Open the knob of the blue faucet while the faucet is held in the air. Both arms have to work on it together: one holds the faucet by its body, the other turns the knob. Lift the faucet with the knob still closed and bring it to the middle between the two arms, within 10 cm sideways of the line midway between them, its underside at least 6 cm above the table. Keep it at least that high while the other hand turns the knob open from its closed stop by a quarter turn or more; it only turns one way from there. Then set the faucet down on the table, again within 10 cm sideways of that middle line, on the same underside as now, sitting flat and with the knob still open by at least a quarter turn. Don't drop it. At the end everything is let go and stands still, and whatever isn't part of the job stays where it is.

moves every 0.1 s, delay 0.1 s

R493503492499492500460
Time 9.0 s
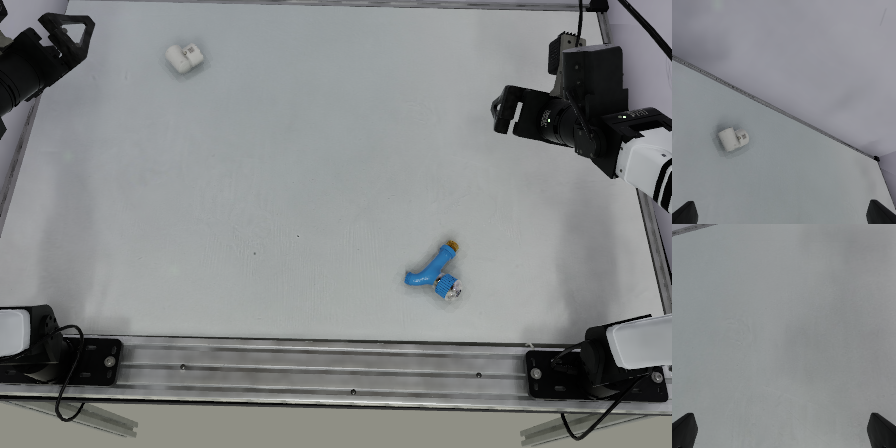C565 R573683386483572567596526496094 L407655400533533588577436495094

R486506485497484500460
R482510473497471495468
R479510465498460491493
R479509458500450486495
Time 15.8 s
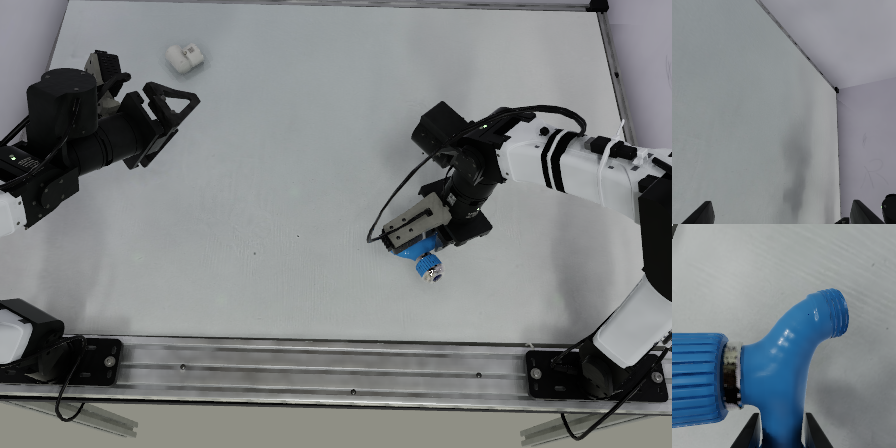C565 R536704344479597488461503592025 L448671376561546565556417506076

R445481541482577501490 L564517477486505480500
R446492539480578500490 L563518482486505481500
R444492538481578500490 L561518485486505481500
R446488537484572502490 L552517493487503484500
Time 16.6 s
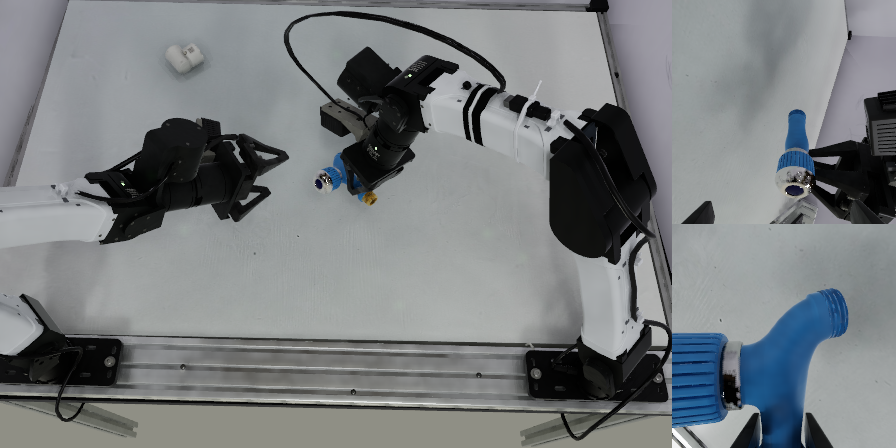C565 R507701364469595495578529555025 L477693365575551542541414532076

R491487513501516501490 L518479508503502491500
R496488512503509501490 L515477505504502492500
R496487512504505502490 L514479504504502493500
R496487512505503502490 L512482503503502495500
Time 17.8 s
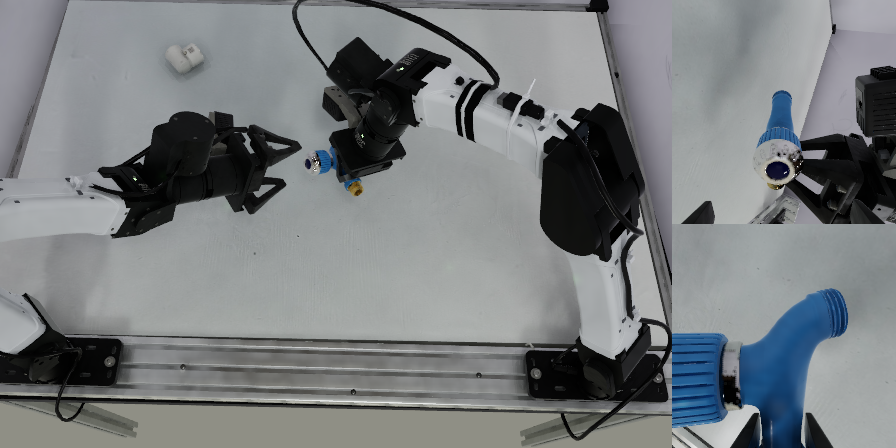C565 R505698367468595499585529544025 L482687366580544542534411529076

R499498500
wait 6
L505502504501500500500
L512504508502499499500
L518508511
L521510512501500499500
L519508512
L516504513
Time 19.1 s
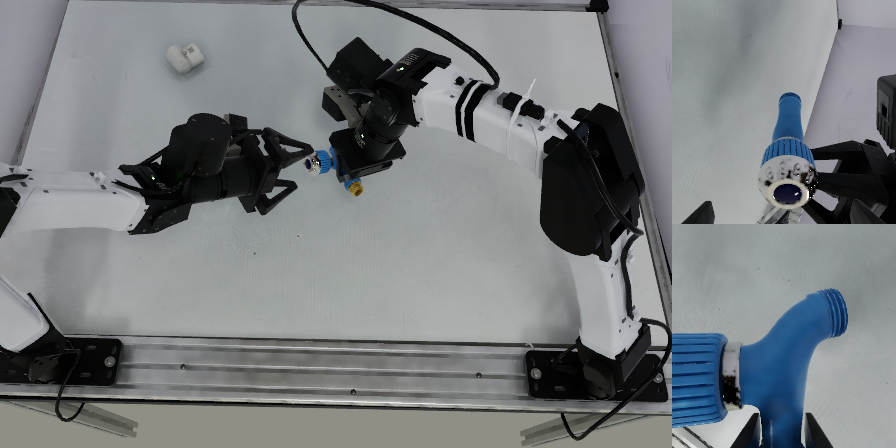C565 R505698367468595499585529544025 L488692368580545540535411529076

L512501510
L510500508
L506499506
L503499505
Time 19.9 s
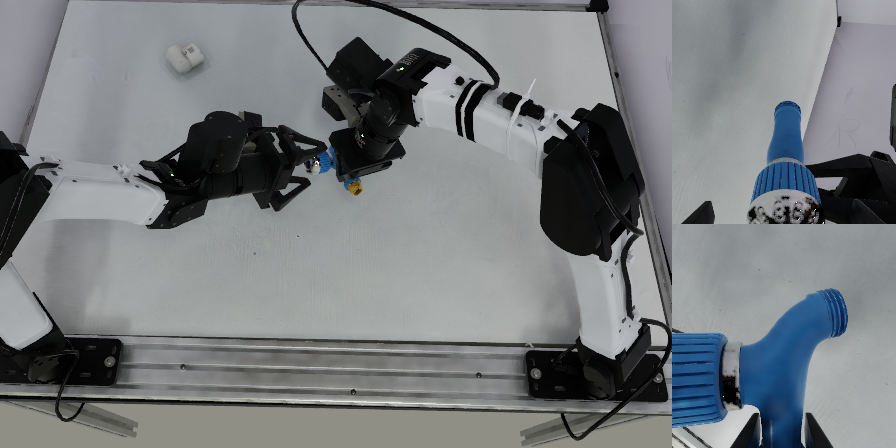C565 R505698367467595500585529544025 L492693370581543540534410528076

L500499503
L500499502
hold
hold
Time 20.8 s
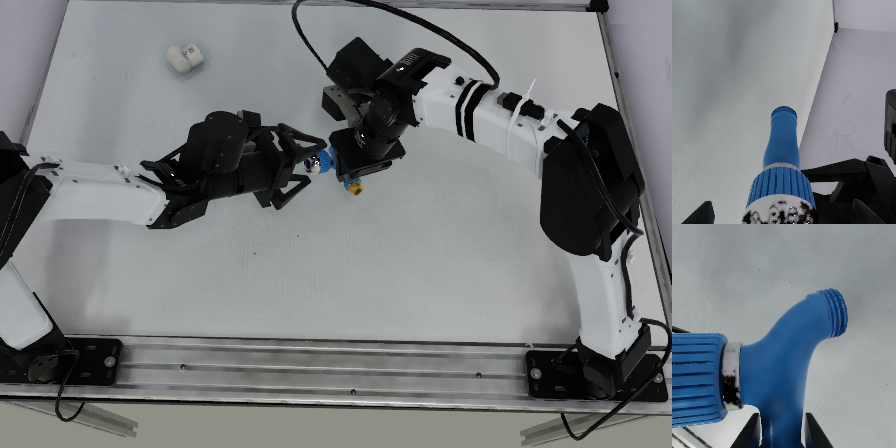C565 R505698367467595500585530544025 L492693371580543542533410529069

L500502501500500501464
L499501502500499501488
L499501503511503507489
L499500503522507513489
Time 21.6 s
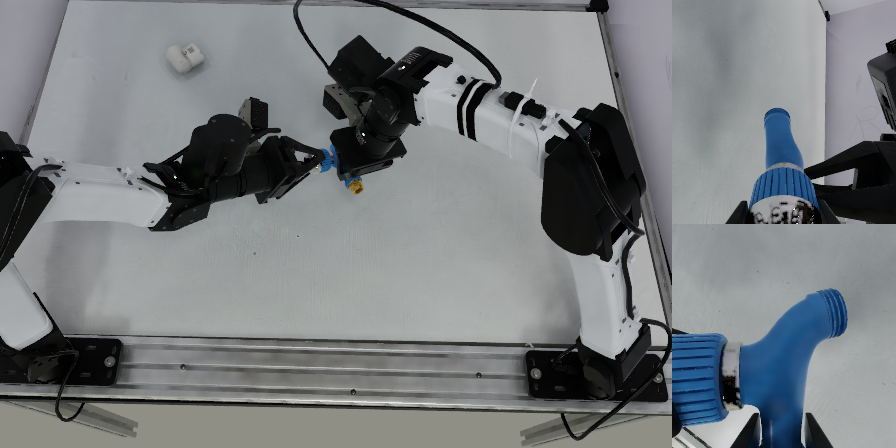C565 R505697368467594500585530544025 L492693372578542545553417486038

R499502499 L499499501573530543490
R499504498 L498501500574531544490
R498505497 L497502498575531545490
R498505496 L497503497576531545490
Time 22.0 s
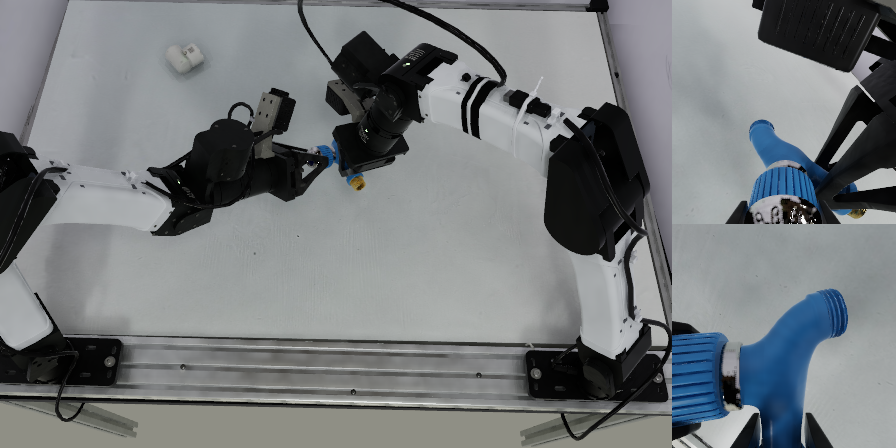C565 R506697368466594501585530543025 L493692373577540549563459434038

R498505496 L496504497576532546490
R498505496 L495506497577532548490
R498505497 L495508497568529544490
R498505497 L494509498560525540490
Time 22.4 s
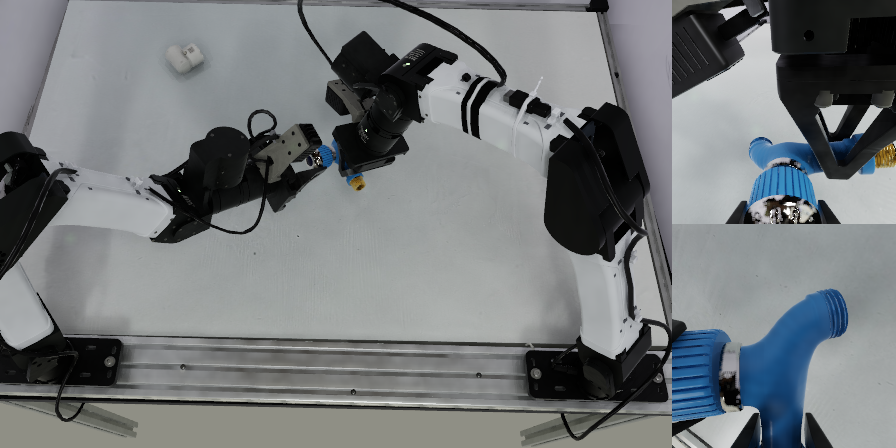C565 R506697368466594501585530543025 L493692372578535552543531415038

R498505497 L494508498542518529490
R498504498 L494508498526511518490
R497504498 L495508497513506510490
R498504498 L495508497506504506490
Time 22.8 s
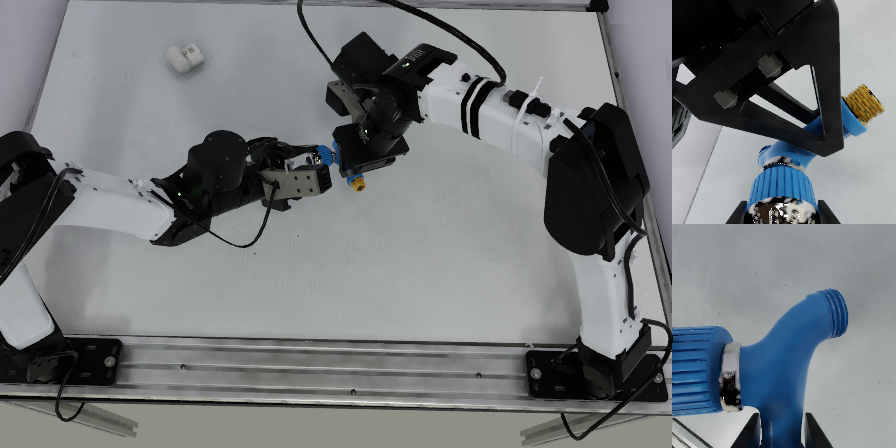C565 R506697368467594501585530543025 L493692372579533552516571432038

R498504498 L496508497503502504490
R498504498 L495508497502502503490
R498503499 L496507496
R499503499 L497506497
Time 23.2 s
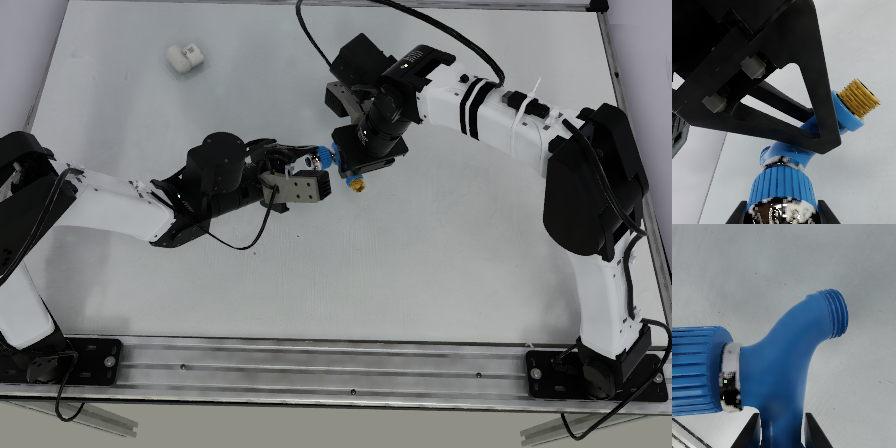C565 R505697368467594501585529543025 L493692372579532552513574434038

R500501501 L499505498
L499503499
L499503499
L499503499
L499503499
L500502499
L500502499
L500502499
L500502499
L500502499
L499502499
L500502499
L500502499
L500502499498500500532
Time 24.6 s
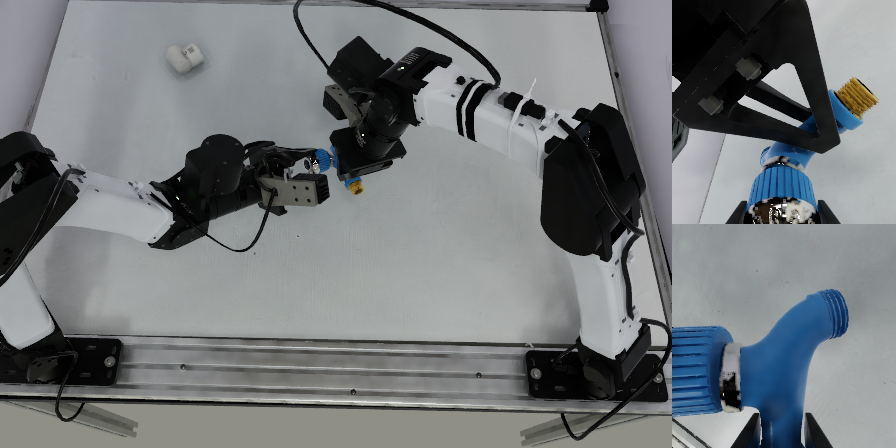C565 R505698367468595500585529543024 L492693372579533552512575435038

L499502499498500501532
L493500495498500501526
R504500503501503498490 L486496492
R504501505502503497490 L471489484
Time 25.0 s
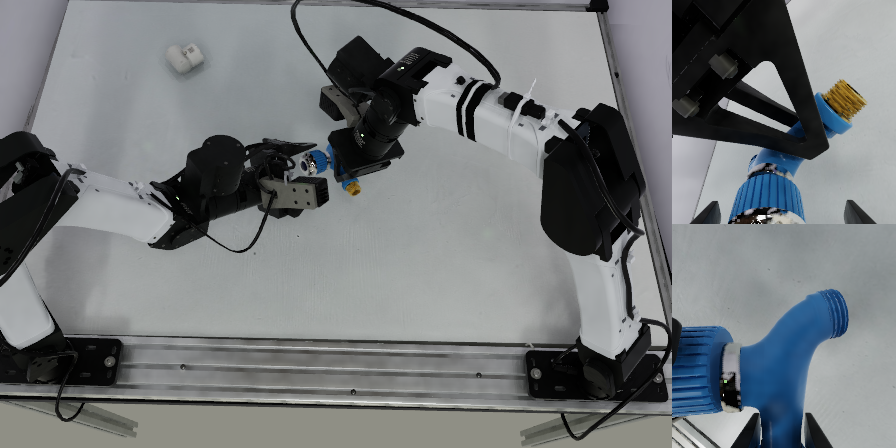C565 R504698367465594498583532545024 L491697369579537549508573432069

R504500507503504498490 L461477478501498499500
R504508509505504496490 L457470474503498498500
R504516511506504495490 L460468476503498497500
R505529509507505493490 L470474483504498497500
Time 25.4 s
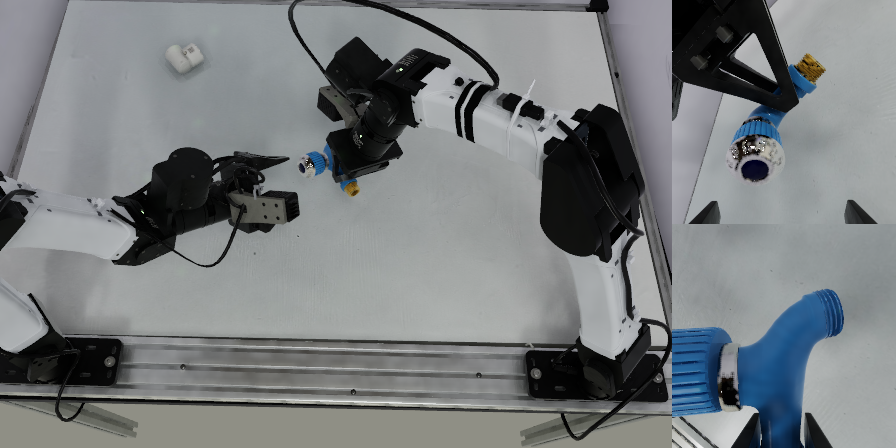C565 R503698367465594500583531546024 L480693363579537549509572431069

R507541506506505491490 L477483489503498498500
R507547503506505490490 L486491495502498500500
R506546503506505490490 L492495499
R505539505506505492490 L496495501
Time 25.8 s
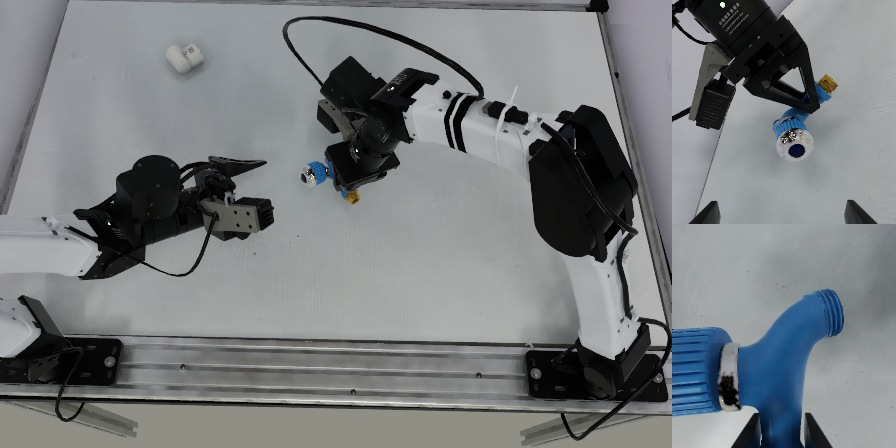C565 R504707367470595504584524548024 L474688358580535549510573432069

R505533506506505493490 L497493503503498499500
R505527506505505495490 L497492503503498499500
R506525506504505495490 L497491503503498499500
R507521504503505496490 L497491503503498499500
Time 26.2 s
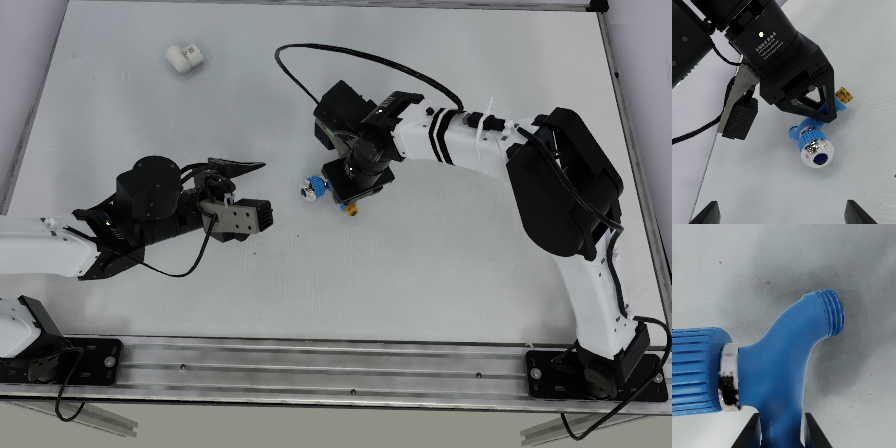C565 R503717367474596507585519549024 L474689358580536549510572432069

R507518504502505496490 L498493503503498499500
R508514502501505496490 L498497503
R507510502501505496490 L498501503
R507508502501504496490 L499501502
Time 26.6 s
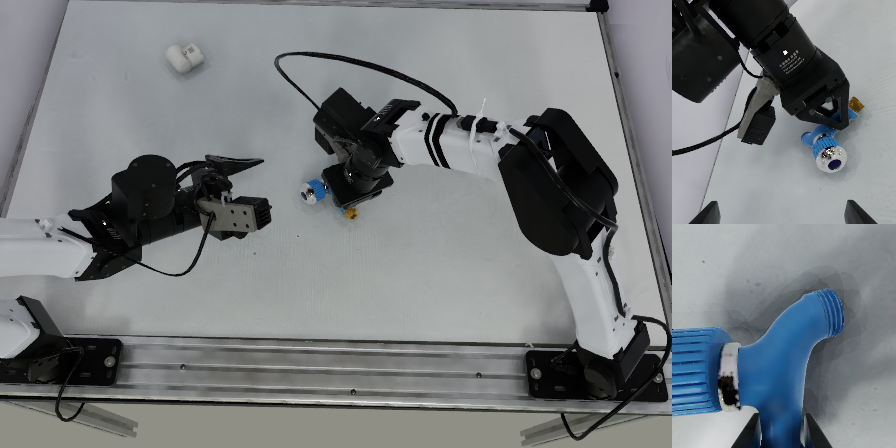C565 R503719367474596508585519548024 L473687358580534550511573433069

R508508502501504496490
R508508501501504496490
R508508501501504496490
R508508501501504496490
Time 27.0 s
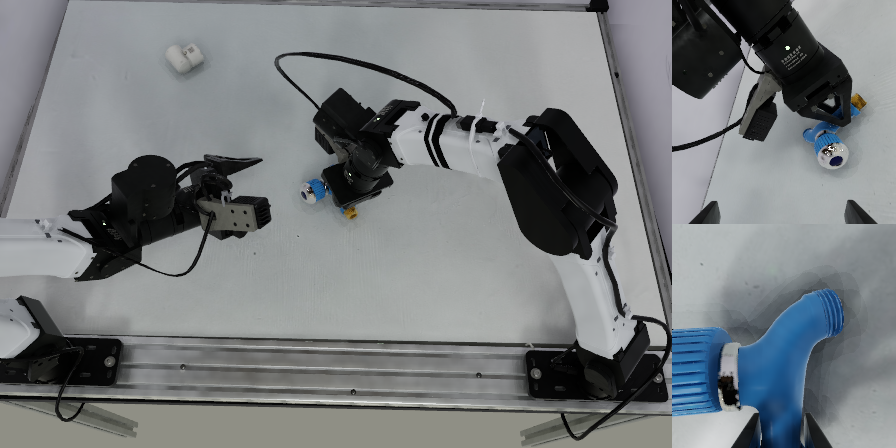C565 R504720367475597509586518547024 L473687359579534551512574433069

R506506501500503497490
R503503501
hold
hold
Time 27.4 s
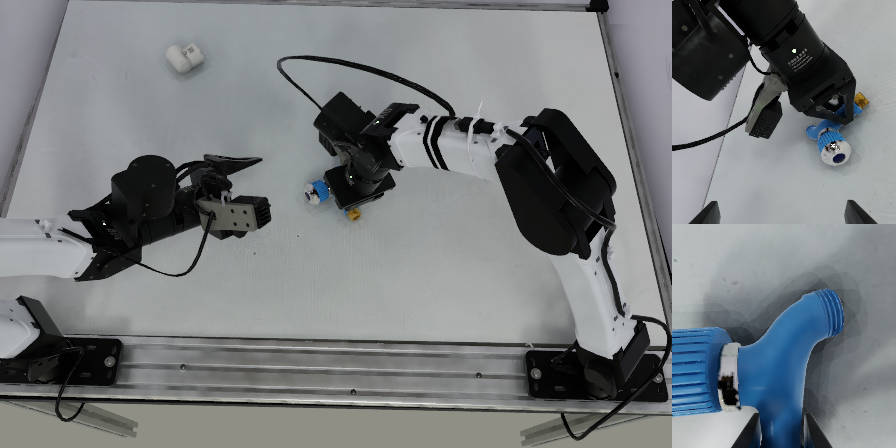C565 R505721368478597510588516545024 L473687359579534551512574434069

hold
hold
hold
hold
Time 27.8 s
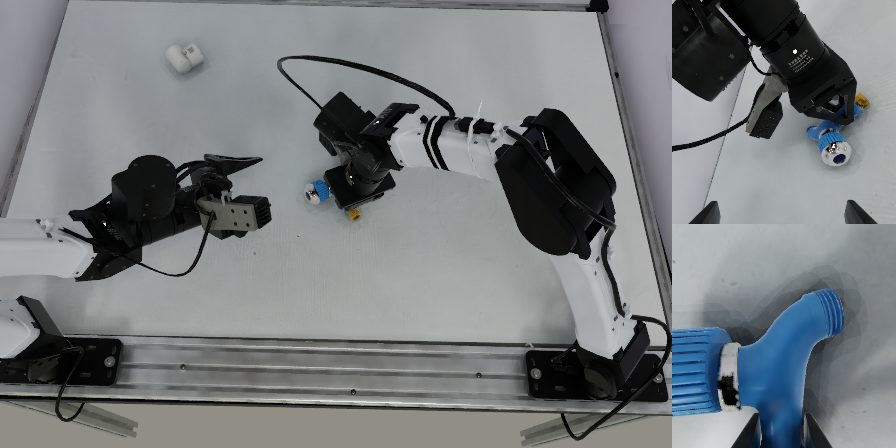C565 R505721368478597510588516545024 L473687359579533552512574434069

hold
R501500499500500500535
R501500499500500500535
R502494498500500500532
R503488497
R505477495
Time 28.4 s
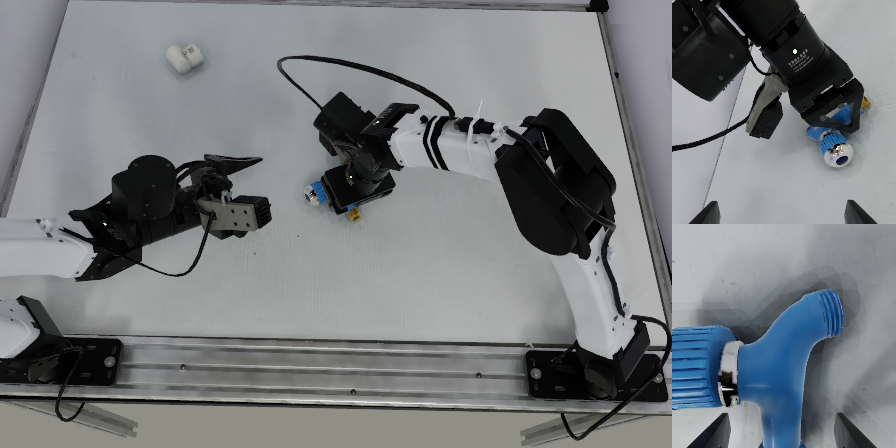C565 R505721368478597510588515545058 L473687359579533552512574434069

R507465494
R508453493
R507440494
R503437498503500504500
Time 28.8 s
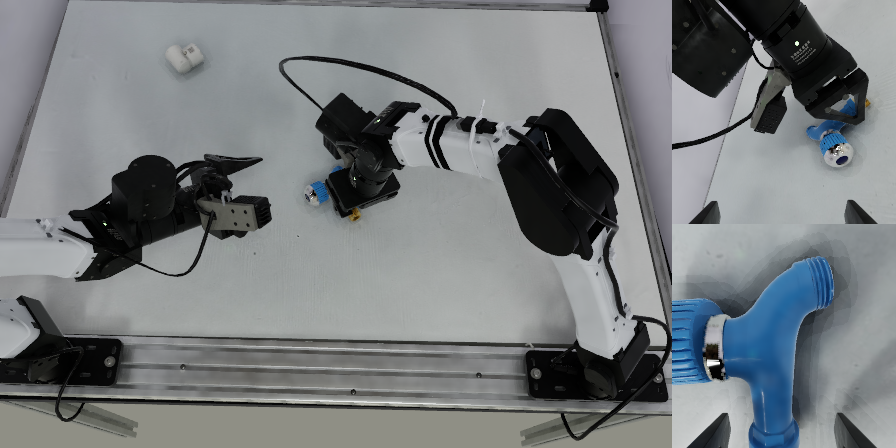C565 R508718365482598506588514545058 L473687359579533552512574434069

R500441500504500504500
R500456501503500504500
R501470499502500502500
R501476499
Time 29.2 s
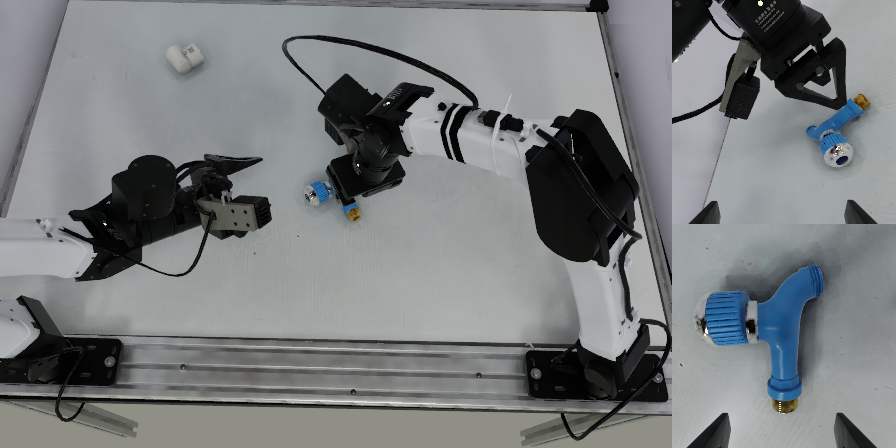C565 R508709365481598507588514545058 L473687359579533552512574434069

R500476501502500503500
R498476502503500504500
R497476503503500504500
R496477503503500504500
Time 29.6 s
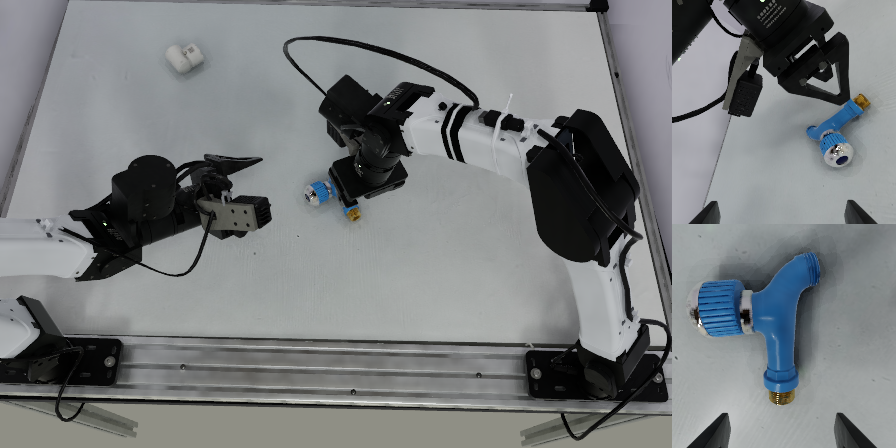C565 R509709364482598506588514545058 L473687359579533552512574434069

R497480503503500504500
R498489502502500502500
hold
R501505499
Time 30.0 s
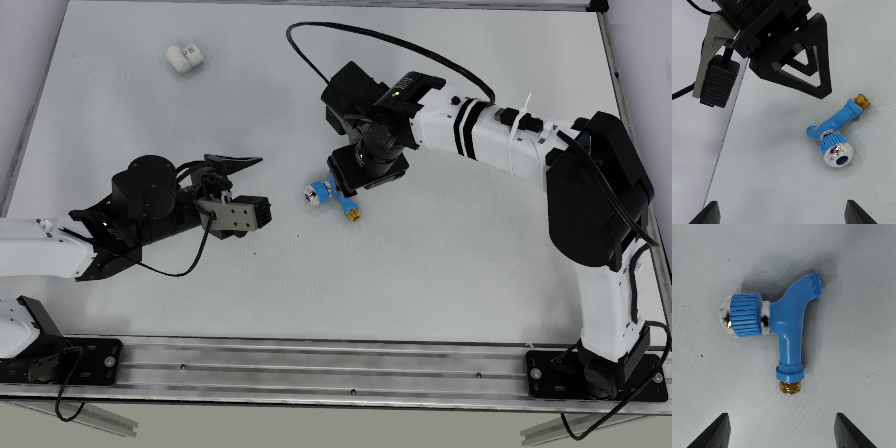C565 R508702365477597510588516545058 L473687359579533552512574434069

R501507499
R501506500
R501506500
R501506500
R501506500
R500506500
R500506500
R500506500
R501505500
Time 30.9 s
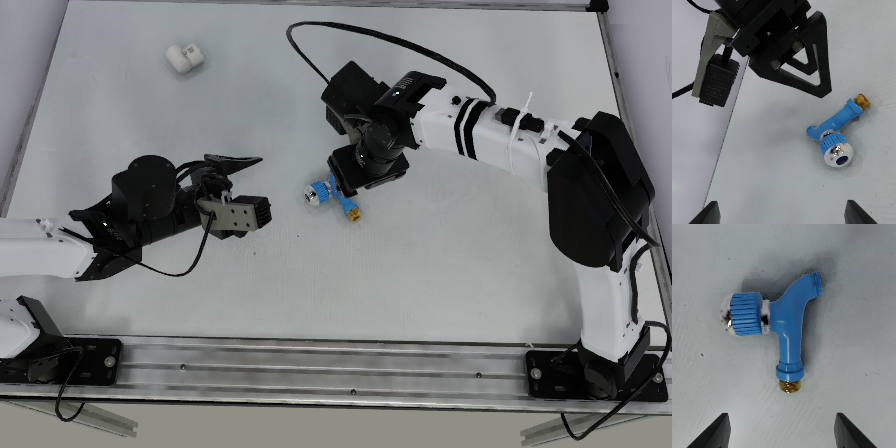C565 R508702365478597510588516545058 L473687359579533552512574434069

R500504500
hold
hold
hold
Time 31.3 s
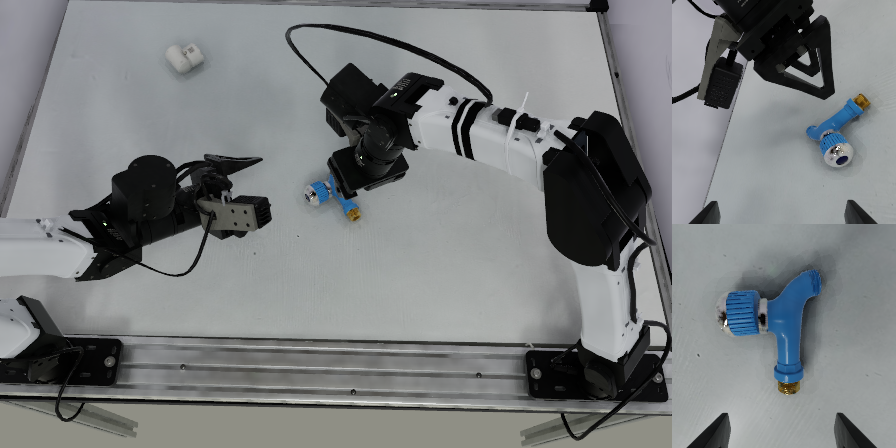C565 R508703365478597509588515545058 L473687359579533552512574434069

hold
hold
hold
hold
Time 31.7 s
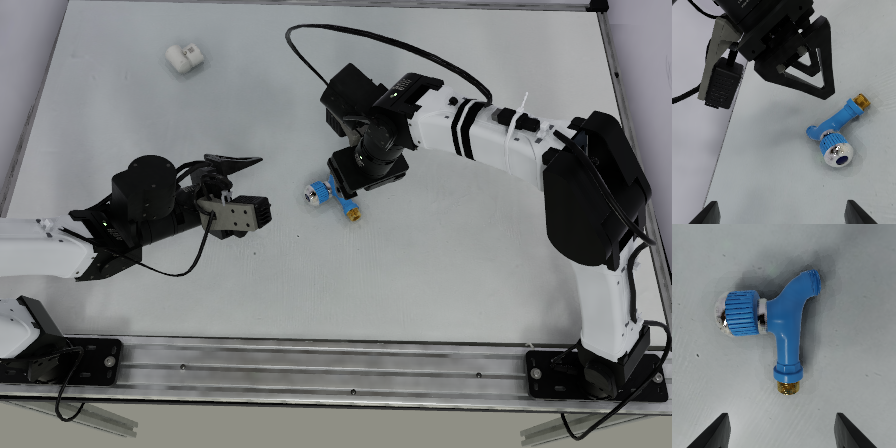C565 R508703365479597509588515545058 L473687359579533552512574434069

hold
hold
hold
hold
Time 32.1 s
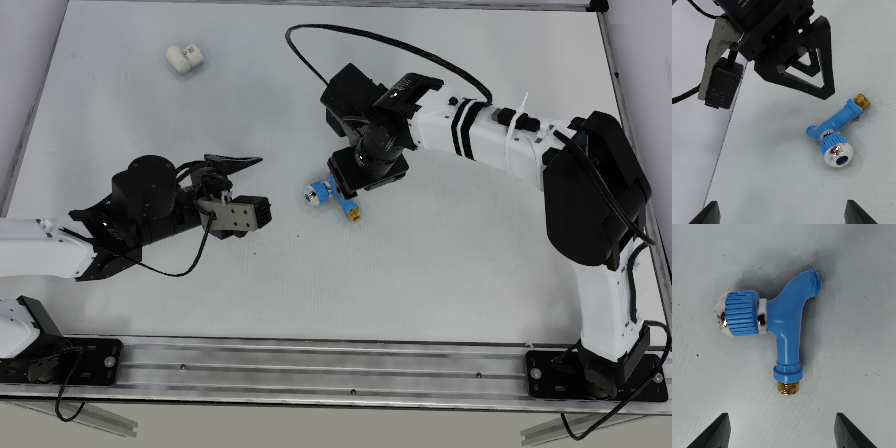C565 R508703365479597509588515545058 L473687359579533552512574434069

done
